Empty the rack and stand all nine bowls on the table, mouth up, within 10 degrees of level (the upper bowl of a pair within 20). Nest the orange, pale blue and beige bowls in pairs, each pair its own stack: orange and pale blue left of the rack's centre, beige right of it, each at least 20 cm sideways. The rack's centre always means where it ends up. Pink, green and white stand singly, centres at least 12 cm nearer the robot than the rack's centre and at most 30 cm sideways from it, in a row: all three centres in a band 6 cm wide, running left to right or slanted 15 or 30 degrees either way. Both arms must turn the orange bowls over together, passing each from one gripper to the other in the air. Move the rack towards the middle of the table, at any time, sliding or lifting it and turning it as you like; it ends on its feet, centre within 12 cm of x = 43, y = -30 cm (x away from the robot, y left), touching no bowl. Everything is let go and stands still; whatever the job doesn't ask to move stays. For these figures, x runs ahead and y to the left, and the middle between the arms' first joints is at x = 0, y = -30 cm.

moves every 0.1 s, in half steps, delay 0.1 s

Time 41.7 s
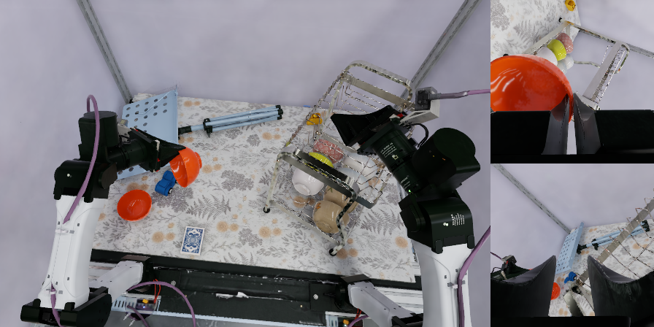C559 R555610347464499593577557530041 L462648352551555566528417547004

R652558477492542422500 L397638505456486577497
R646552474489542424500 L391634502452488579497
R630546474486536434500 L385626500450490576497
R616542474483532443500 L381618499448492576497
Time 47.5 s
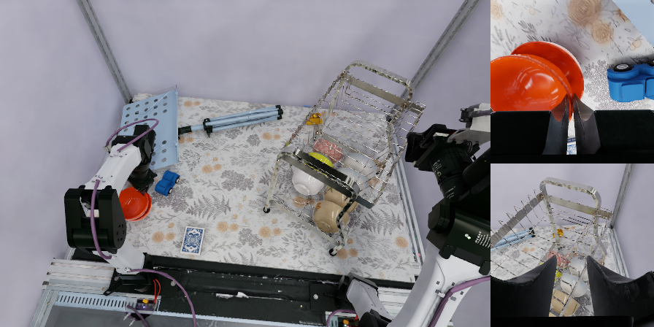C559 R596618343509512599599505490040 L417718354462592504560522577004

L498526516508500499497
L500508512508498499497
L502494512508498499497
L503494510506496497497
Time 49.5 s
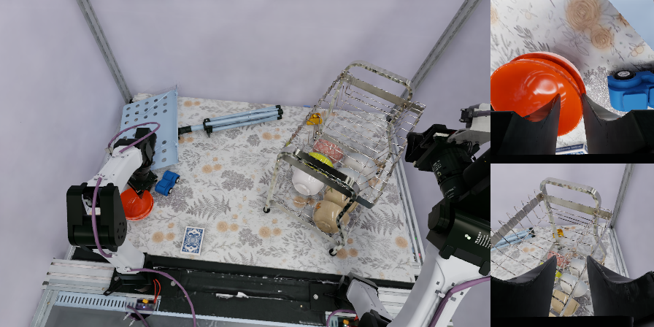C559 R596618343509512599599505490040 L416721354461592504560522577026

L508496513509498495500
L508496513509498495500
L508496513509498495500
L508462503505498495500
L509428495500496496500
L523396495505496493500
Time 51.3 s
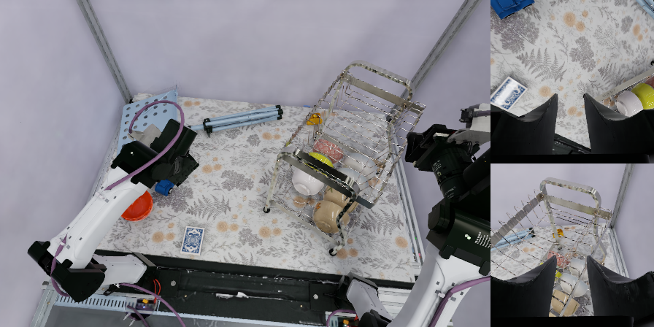C559 R596618343509512599599505490040 L469670350504577563570452553032

L654356479559506435505
L654356477553506434500
L656358475551504432500
L653356469547502431500
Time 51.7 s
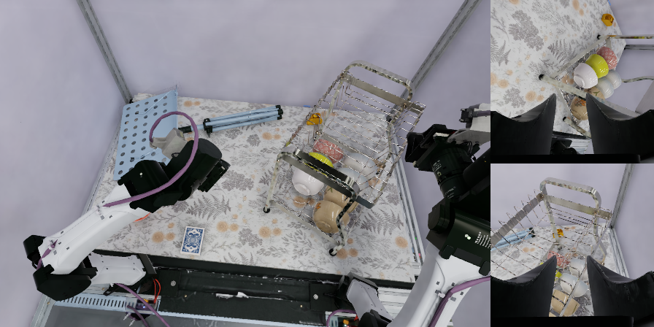C559 R596618343509512599599505490040 L490657344525560576562430535037

L652356465543500429500
L652362459537498428500
L649364454536496426500
L645374454531494429500
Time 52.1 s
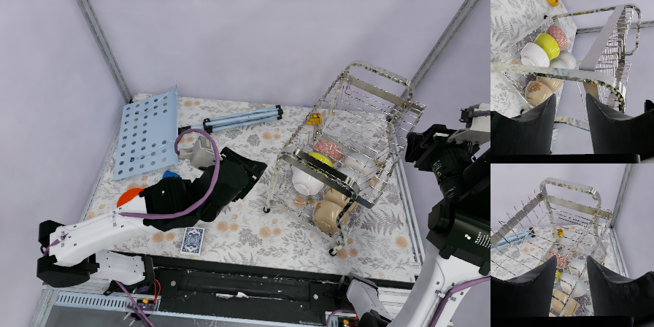C559 R596618343509512599599505490040 L514644336543537582543411517037

L645384452529492431500
L632404460522490438500
L622420463519488444500
L598438472514488451500
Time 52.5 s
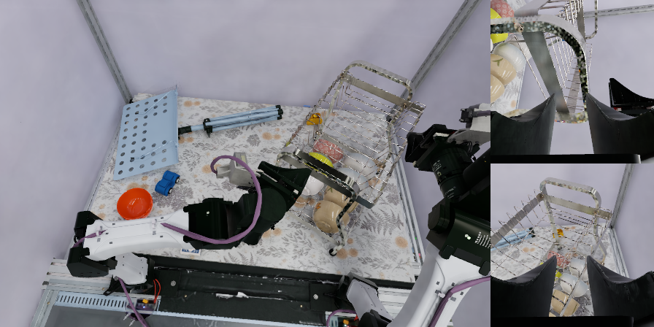C559 R596618343509512599599505490040 L537636328550515585521402506037

L584446476512490455500
L565454480509492463500
L555458481506494468500
L534474484504500480500
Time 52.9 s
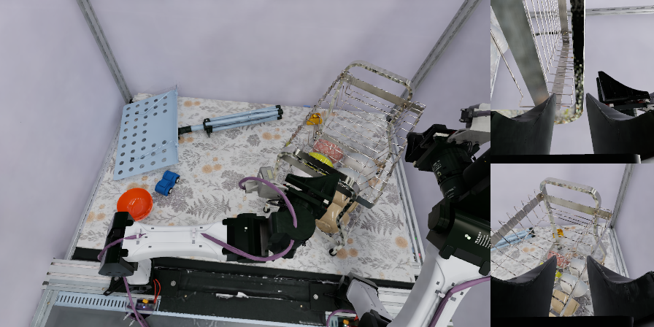C559 R596618343509512599599505490040 L551636325547504588507400501037

L518490488501502492500
L505492493
L503492492
L503492492
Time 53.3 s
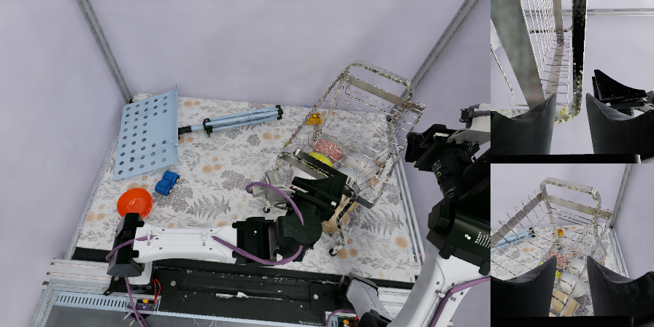C559 R596618343509512599599505490040 L554635324546502589503400501037

L505492491
L503492492
L503492492
L503492492
L505492493
L505494493
L503492492
L503492492
L505492493
L505492493
L499492508500500498500
L493492525500496498500
L489492537500494498500
L487492543500492500500
L486492547500492500500
L487492543500492498500
L487490537500494498500
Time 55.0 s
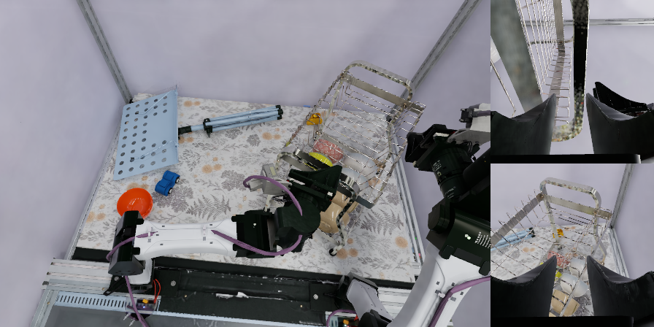C559 R596618343509512599599505490040 L552635331541502591503400501037

L488490533500494496500
L496490518
L500490504500502498500
L502490496500504498463
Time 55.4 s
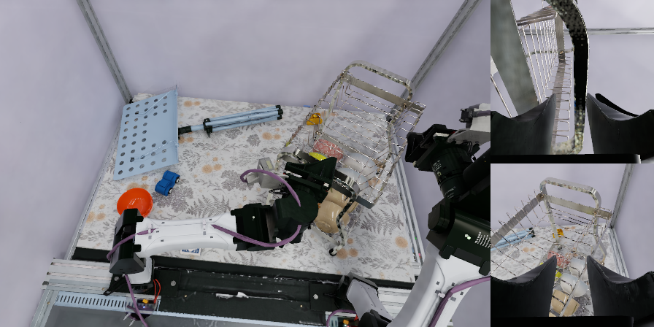C559 R596618343509512599599505490040 L550635335538502593503400501037

L502490496500504498463
L502490496500504496476
L502506496501502506492
L502506496501502504491
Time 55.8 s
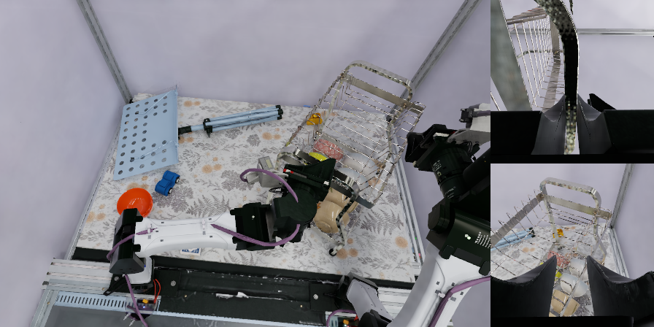C559 R596618343509512599599505490040 L550633335538500592500400501009

L502506496501502504491
L502506496
L502506496
L502506496
L502506496
L502506498
L502506498
L502506498
L502506498
L502506498
L500506500
L500506500
L500506500
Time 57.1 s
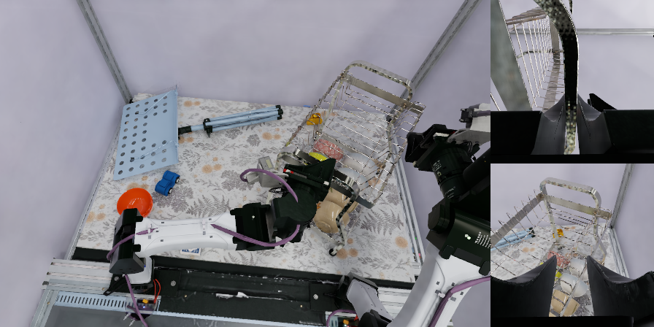C559 R596618343509512599599505490040 L550633335538500592500400500009

L500506500
L482510496499508508491
L463512493499516512491
L441512489498522514491
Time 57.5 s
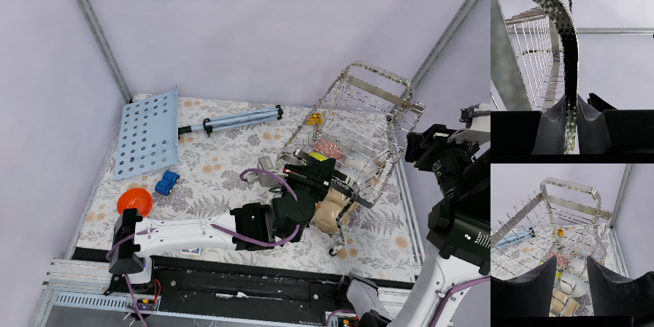C559 R596618343509512599599505490040 L550633335540500592500400500009

L423508486499522512491
L416508492499520512491
L416510497497518510491
L419512506499518510491
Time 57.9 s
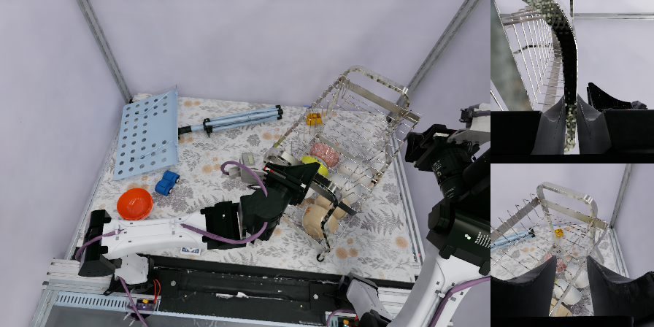C559 R596618343509512599599505490040 L541633332551501586501400500009

L500500500500500500491
L500500500
L520500504500488502491
L517498510500490500491
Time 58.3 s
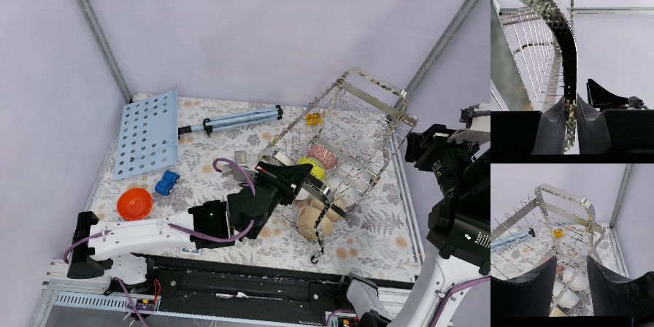C559 R596618343509512599599505490040 L538633332554501584501400500009

L511500507
L511500507
L511498509
L507500507500496500491
L502500502500498500491
L500500500500500500491
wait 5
L482512502500512504491
L464524501497524510491
L441524507497530510491
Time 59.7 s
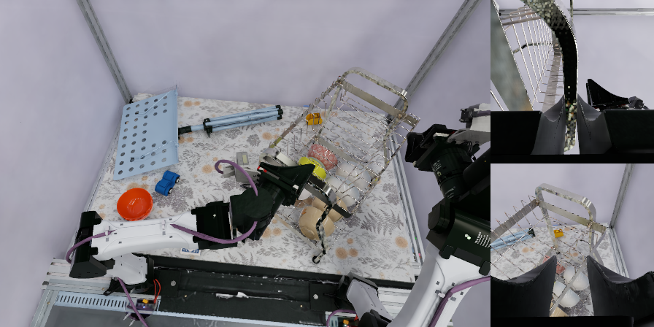C559 R596618343509512599599505490040 L538633331556500583500400500009

L424522513497530510491
L421522522495528509491
L500500500500500500491
L500500500
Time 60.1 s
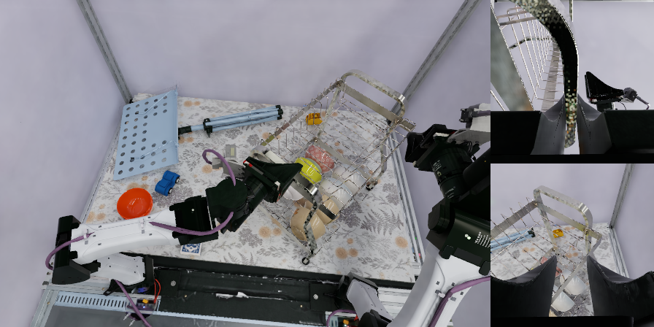C559 R596618343509512599599505490040 L531633332566500575500400499010

L521500497500488502491
L520500501500492500491
L520500499
L520500501
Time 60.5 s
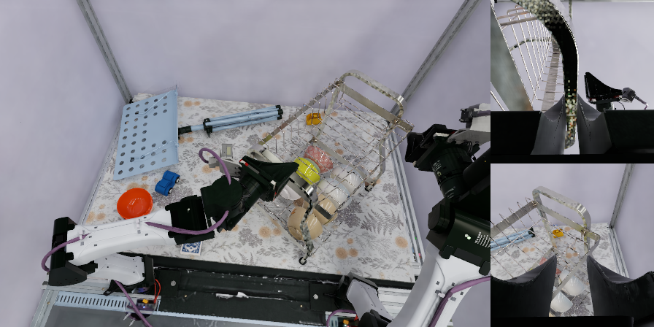C559 R596618343509512599599505490040 L530633332564500577500400499010

L520500501
L520500501
L514500500
L504500500500504500491
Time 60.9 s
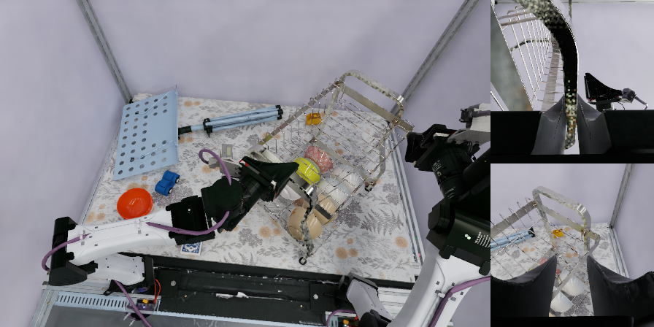C559 R596618343509512599599505490040 L530633332563499577500400499009

L496500500
L496500501
hold
hold
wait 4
